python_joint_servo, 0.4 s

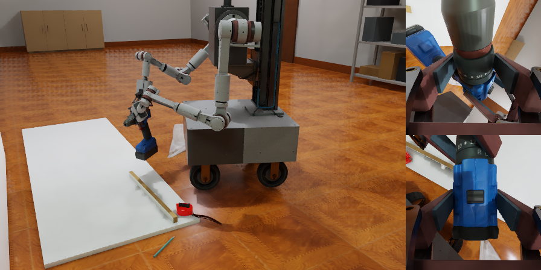R joints 136 -100 -121 -76 21 106 -13, 519 10 392, 14 19 -97, 79 -61 0, 56. L joints -92 -86 115 -105 -49 65 -59, 553 57 383, 25 -83 -50, 47 -35 81, 53. Torso joints 129. Base. Camera 357 1910 960, -9 -94 -34, -100 9 0
right.servo_j([2.375, -1.749, -2.113, -1.320, 0.373, 1.850, -0.229])
right.gripper.move(0.056)
left.servo_j([-1.612, -1.505, 1.999, -1.838, -0.863, 1.131, -1.030])
left.gripper.move(0.053)
torso.move(0.129)
base.move(0.000, 0.000, 0.000)

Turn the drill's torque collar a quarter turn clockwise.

right.servo_j([2.375, -1.754, -2.110, -1.320, 0.374, 1.843, -0.227])
right.gripper.move(0.014)
left.servo_j([-1.785, -1.537, 2.082, -1.784, -0.743, 1.390, -1.352])
left.gripper.move(0.013)
